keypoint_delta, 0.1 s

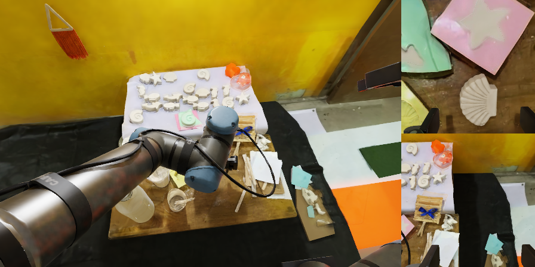R 362 293 293, -4 86 50, 99 -2 10, 87. L 47 685 261, 0 100 0, 100 0 -6, 87. Camera 732, 0 85 52, 100 0 0

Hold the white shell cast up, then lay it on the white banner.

L501504501471500501528500498
